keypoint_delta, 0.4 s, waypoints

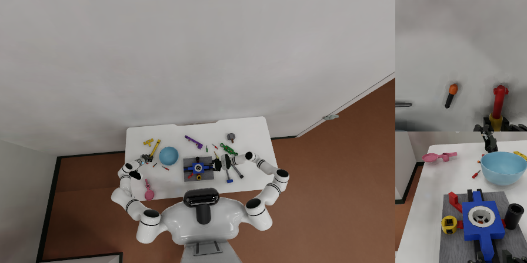R 92 1291 225, -70 71 -6, -8 0 100, 30. L -390 1379 318, 20 86 46, -91 0 41, 18. Camera 1396, -1 93 36, 100 1 0

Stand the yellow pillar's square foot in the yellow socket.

R500500500500500495499500504 L506455498519501490487499505
